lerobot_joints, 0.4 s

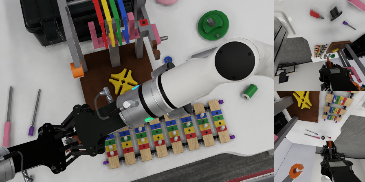R joints 42 112 -135 -69 98 36 101, 273 152 189, -1 84 -54, -98 -11 -15, 19. L joints -25 -79 153 55 15 54 146, 282 135 137, 17 -84 -51, 98 10 16, 19. Camera 110 69 822, 32 -9 -94, -27 -96 0
{"right_j1.pos": 41.9, "right_j2.pos": 111.9, "right_j3.pos": -134.6, "right_j4.pos": -68.5, "right_j5.pos": 98.0, "right_j6.pos": 36.3, "right_j7.pos": 100.7, "right_grip.pos": 30, "left_j1.pos": -25.2, "left_j2.pos": -79.5, "left_j3.pos": 152.8, "left_j4.pos": 54.6, "left_j5.pos": 14.8, "left_j6.pos": 53.7, "left_j7.pos": 145.5, "left_grip.pos": 31}

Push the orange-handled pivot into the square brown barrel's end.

{"right_j1.pos": 41.7, "right_j2.pos": 112.3, "right_j3.pos": -133.9, "right_j4.pos": -67.4, "right_j5.pos": 99.3, "right_j6.pos": 37.2, "right_j7.pos": 98.7, "right_grip.pos": 0, "left_j1.pos": -25.1, "left_j2.pos": -79.4, "left_j3.pos": 152.8, "left_j4.pos": 54.7, "left_j5.pos": 14.8, "left_j6.pos": 53.6, "left_j7.pos": 145.5, "left_grip.pos": 6}
